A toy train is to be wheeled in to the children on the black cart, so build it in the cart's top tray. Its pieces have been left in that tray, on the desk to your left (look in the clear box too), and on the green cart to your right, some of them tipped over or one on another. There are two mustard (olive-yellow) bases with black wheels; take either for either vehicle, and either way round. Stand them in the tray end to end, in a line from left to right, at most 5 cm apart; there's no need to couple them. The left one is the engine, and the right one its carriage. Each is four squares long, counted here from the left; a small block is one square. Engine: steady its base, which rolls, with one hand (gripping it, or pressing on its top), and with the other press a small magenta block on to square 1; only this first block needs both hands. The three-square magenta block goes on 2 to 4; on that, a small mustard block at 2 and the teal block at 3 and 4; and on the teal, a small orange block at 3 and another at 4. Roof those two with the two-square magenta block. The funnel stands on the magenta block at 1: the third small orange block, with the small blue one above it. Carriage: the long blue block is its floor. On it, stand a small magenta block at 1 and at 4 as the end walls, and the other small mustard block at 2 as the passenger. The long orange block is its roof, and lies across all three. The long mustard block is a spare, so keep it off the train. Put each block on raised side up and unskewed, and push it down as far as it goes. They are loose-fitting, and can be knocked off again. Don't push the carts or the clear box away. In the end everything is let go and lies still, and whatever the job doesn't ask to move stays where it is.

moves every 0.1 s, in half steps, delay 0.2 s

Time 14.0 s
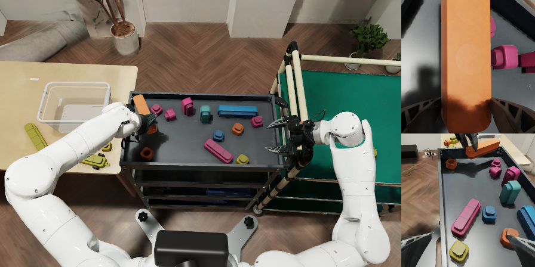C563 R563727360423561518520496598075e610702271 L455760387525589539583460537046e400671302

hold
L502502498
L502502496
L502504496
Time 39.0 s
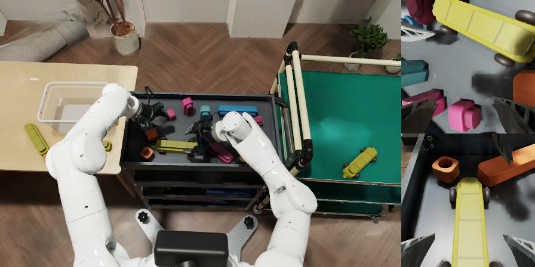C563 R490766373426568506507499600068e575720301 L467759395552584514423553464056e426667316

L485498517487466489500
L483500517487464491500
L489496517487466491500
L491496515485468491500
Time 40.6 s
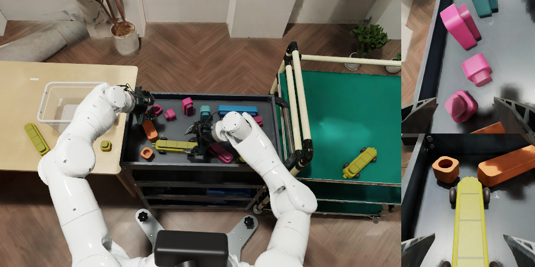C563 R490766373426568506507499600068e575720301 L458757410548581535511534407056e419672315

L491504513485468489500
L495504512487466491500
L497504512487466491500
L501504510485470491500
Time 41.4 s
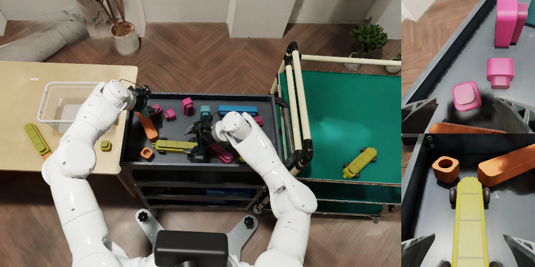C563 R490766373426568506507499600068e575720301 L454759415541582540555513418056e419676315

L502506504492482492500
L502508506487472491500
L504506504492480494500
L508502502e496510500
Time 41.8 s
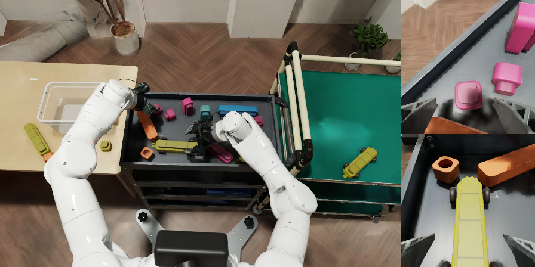C563 R490766373426568506507499600068e575720301 L454760416537583541570504429056e419677316

L506500500e496508498
L498504498
hold
hold
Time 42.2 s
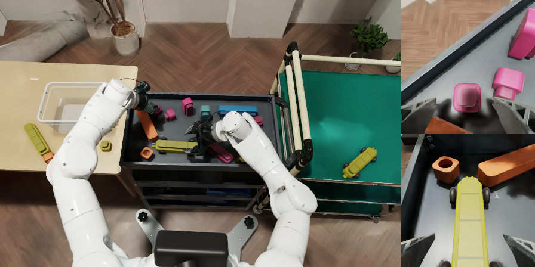C563 R490766373426568506507499600068e575720301 L455760417537583541574501432056e420678316

hold
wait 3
R488522501500500500495 L506528506500502500500
R474544503500500500495 L513558511500504500500
R472548502 L518566507
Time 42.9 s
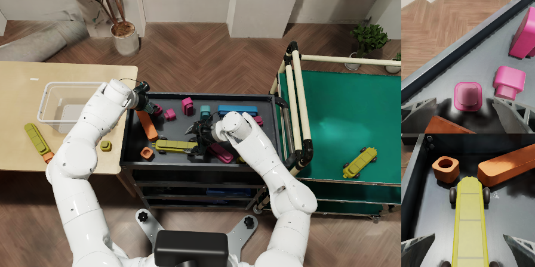C563 R489766374426567507508499600067e575720301 L454761417537583542574501433056e420680316

R478546501 L520564505
R478548503 L519562509500504500500
R484538499 L514550503
R492522498 L512534499
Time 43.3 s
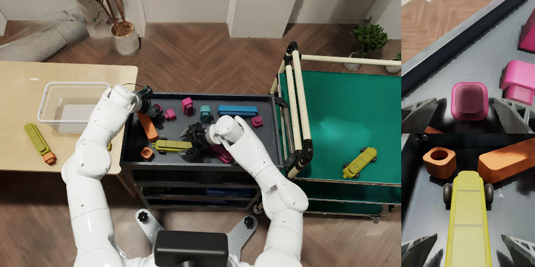C563 R484775374426567507507498600064e569723301 L456772419537583541573501431056e426688319

R500508500500500498460 L508514502500500500460
R500504498500500498460 L506504500500500500460
R500502500500500500460 L504500500500500500460
R500500500500500500460 L504498502500500500460
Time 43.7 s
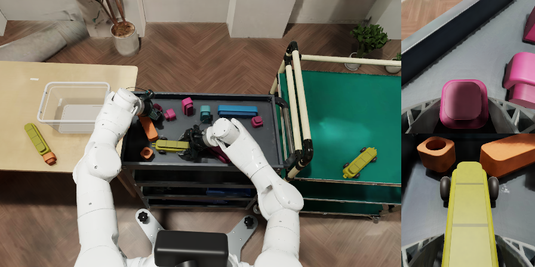C563 R482779374427568506508499600046e567724302 L457778420538583541572501431042e431694319

R500500500500500500460 L502498502500500500460
R500500500500500500460 L504500500500500500460
L504472496500504500490
L500440496500508500490
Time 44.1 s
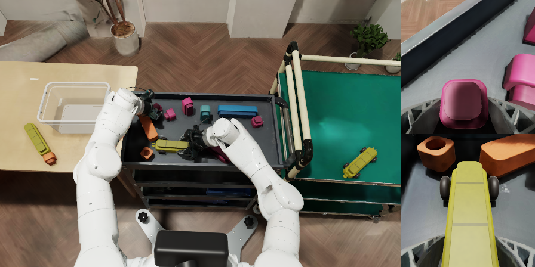C563 R482779374427568506508499600042e567724302 L457778420538583541572501431041e431693319

L492440502
L493446488502514500490
L498444468502528502490
L493448476502522502490e463470488
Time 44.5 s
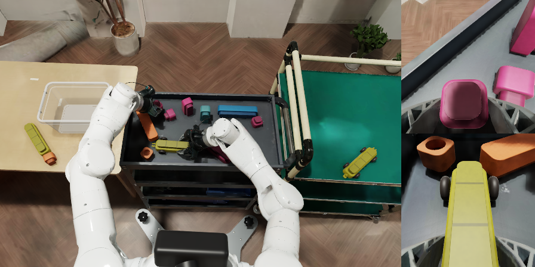C563 R482779374427568506508499600042e567724302 L459769418540583538568500427041e427687319

L496462464502522500490e457474482
L503478442500528498490
L498484456500520500490
L502484458500520500490
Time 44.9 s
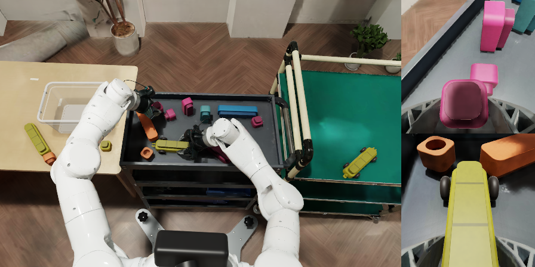C563 R482779374427568506508499600042e567724302 L460761410547583530552501415041e420680316

L509490437500528502490
L505492450500522500490
L503494450500522500490
L507500438500528502490
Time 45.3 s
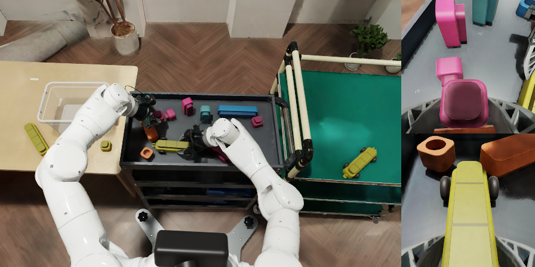C563 R482779374427568506508499600042e567724302 L462759399551583521536501407041e414675313

L507498450500522500490e475498483
L504502458500520500490e477506487
L502512454500522500490
L502516456498522500490
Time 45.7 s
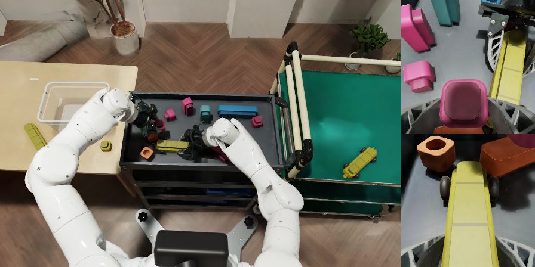C563 R482779374427568506508499600042e567724302 L464759388554584512519502402041e410673310

L500508472498514500490
L499512482500510502490
L497516484500512502490
L497516484500512500490
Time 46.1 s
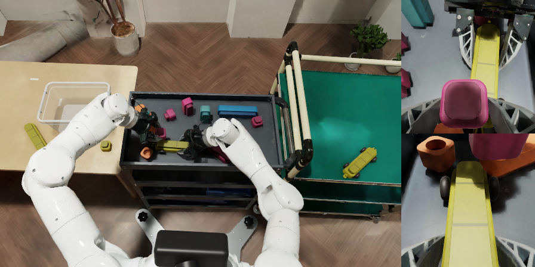C563 R482779374427568506508499600042e567724302 L465761380555584504506501400041e408674309

L499514488500510500490
L499512490500508502490
L500512492500506502490
L499510490500506502490
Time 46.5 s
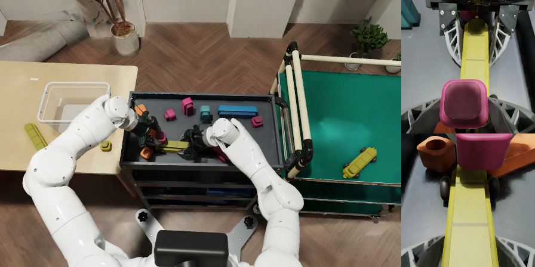C563 R482779374427568506508499600042e567724302 L465764378555584500498501400041e408675309

L499512488500508502490
L499510490500508500490
L500506496
L498504500
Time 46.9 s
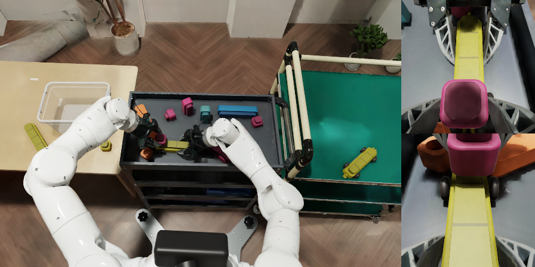C563 R482779374427568506508499600042e567724302 L465765376555584498493502400041e408675309

hold
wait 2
L496506498500500498490
L494510498502500496490
L492516500
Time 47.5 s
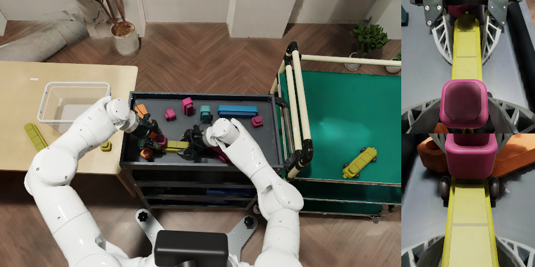C563 R482779374427568506508499600042e567724302 L465766376555584497492502400041e408676309

L494518500
L498518500
L498516502
L500516502
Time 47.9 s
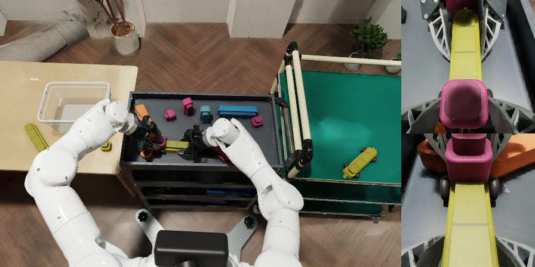C563 R482779374427568506508499600042e567724302 L465769375556583498492502400041e408678309

L500516502
L500512500
L498508500
L498506500
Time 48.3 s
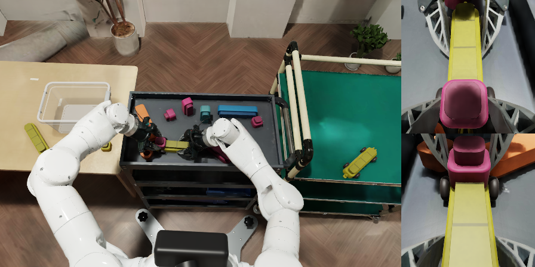C563 R482779374427568506508499600042e567724302 L465771376556583498492502400041e409679310

L498506500
L498506500
L498506500
L498506500
L498506500
L498506500
L498506500
L498506500
L498506500
L498506500
L498506500
R500500498500500500521 L498506500500498500517
R500500498500500500521 L498506500500498500517
R500500500500500500518 L498504498498498500514
R500502500
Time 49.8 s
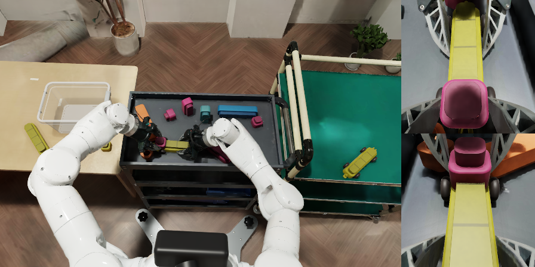C563 R482779374427568506508499600052e567724302 L465772376556583498492503400049e409679310

hold
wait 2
R518466499 L492466500
R538430498500502498500 L484434501
R550422503497512488500 L472412500504496492511
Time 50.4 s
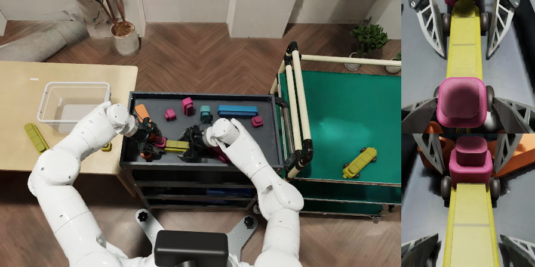C563 R483778374427568506508499600062e568723302 L464772375556583497493501400057e408679309

R548436499495522478500 L466408494503490484511
R544458496495522478500 L459418490503488482505
R544470498497518480500 L461428488503488482500e445500445
R540480498497516484500 L467442488501490484500e453506452
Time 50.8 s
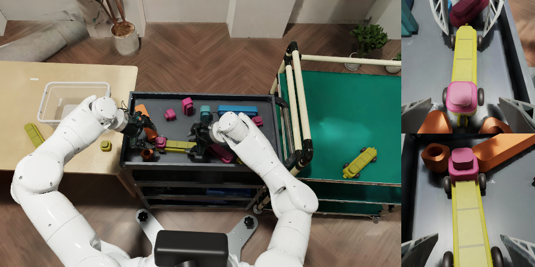C563 R493767373436576511519503598062e577719300 L459756374562579500496503400067e401673303

R540484498495516484500 L465446488501490486500
R546486498493518482500 L465440486501490486500
R542486498495516482500 L469440490503492486500
R542490496495516482500 L467442488503490484500
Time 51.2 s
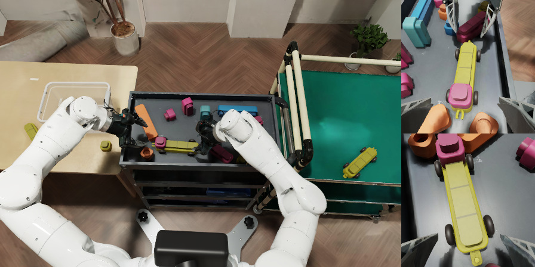C563 R502763372449585515533504594062e581714300 L453743371570571504503503400067e392673294

R544490494493516482500 L467440486501490484500
R556492499493518478500e529366518 L467444488501490486500
R540494502497512486500e515412509 L482466495502494492500
R536494502497510486500 L494488498
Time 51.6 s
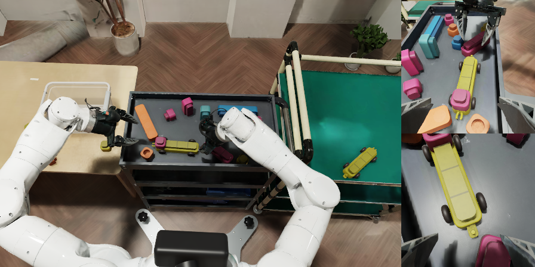C563 R509762370460590515544505590062e586701302 L447731368576564510510503401067e386673285

R536498494493514484500
R534494498495514484500
R528496498497510488500
R520498499497508490500
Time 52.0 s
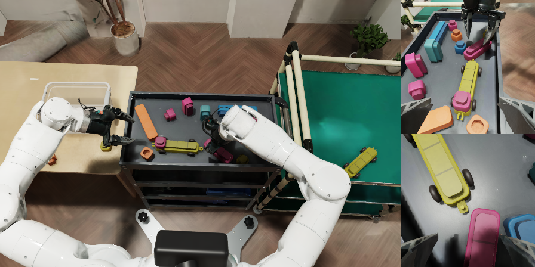C563 R517761370471595515553503585062e587685304 L446729368578562511512504401067e385674283

R516500499497508490500
R514500501498508492500
R514500501498508492500
R514500501498506492500e482468505
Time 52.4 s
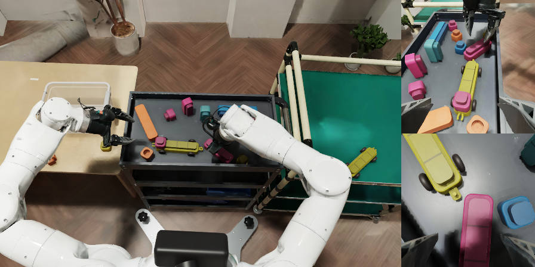C563 R521762369479597514559501581062e585677305 L446728368578562511512504401067e385674283

R514500501498506492500
R514500505498508492500
R506498502
R504496504
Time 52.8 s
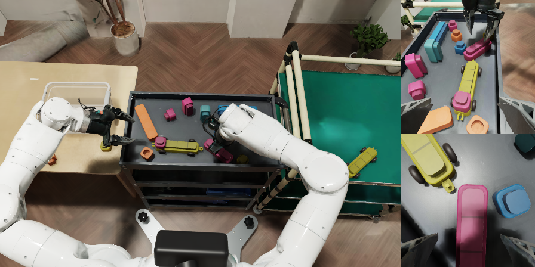C563 R524763369485598512563500578062e582673306 L446728368578562511512504401067e385674283

R502498502
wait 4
R500528502
R498558504
R500566498
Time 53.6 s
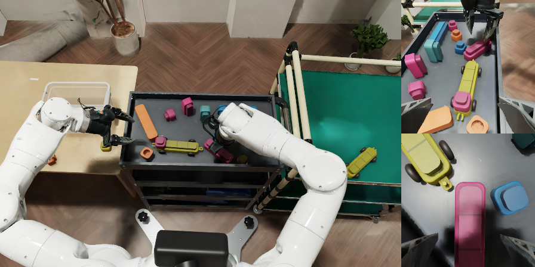C563 R524763369486598512564499577062e580672307 L446728368578562511512504401067e385674283

R500558498e481508511
R502558500e479504511
R506542500
R502528500
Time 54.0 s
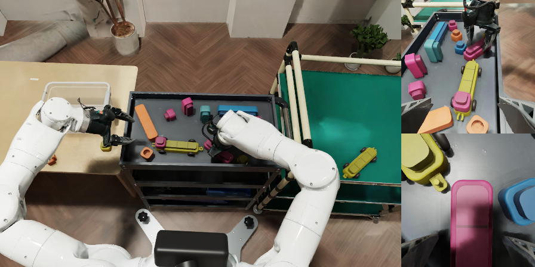C563 R524775370486598512564500577062e578676309 L446728368578562511512504401067e385674283

R498514500500500502460
R500506500500500500460e492490502
R502502500500500500460e492488502
R502500500500500498460
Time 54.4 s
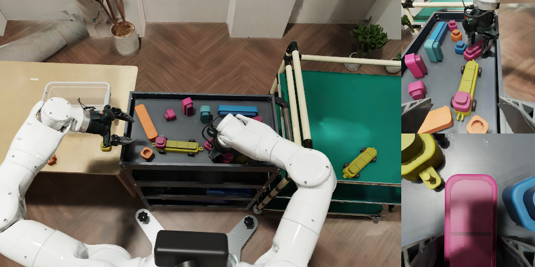C563 R524780370486598512564500577045e576677310 L446728368578562511512504401067e385674283

R500500498500500500460
R500502498500500500460
R498472500500498500490
R498442500
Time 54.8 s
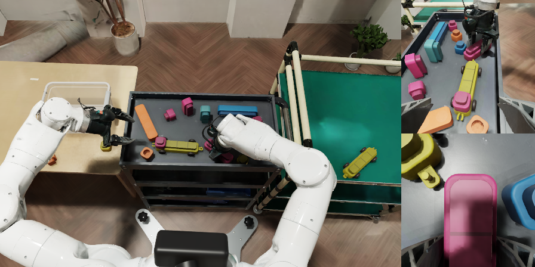C563 R524780370486598512564500577042e575675310 L446728368578562511512504401067e385674283

R484418509504484506490
R468414510507472510490
R455438512506472504490e466448502
R443464511502472500490e443460513
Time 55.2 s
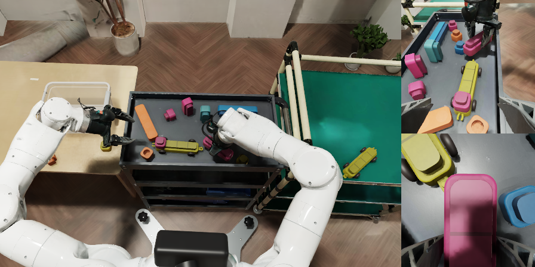C563 R522768370482598512557500582042e575669309 L446728368578562511512504401067e385674283

R452480507500480498490
R455488512502482498490
R438494509502476498490
R442498507502480498490
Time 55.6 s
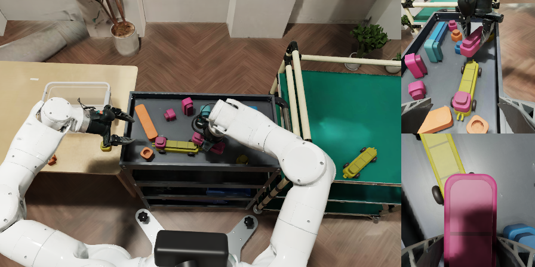C563 R511761371480597510542500591042e567663310 L446728368578562511512504401067e385674283

R446502507500482498490
R446504507500480498490
R452506505500482498490
R470506506500488498490
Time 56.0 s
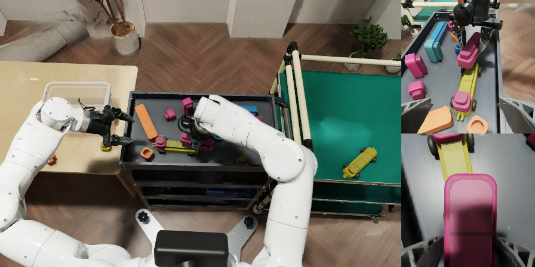C563 R499760373480598507527499596042e556664313 L446728368578562511512504401067e385674283

R476508505500490498490
R478510505500490498490
R480510503500490498490
R486508503500492498490
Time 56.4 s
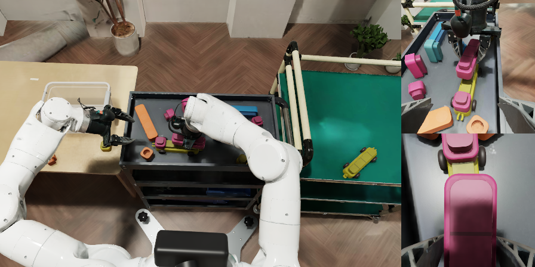C563 R492762373481598505517499599042e548666314 L446728368578562511512504401067e385674283

R490506501500494498490
R490506501500494500490
R488506501
R490506503500496498490
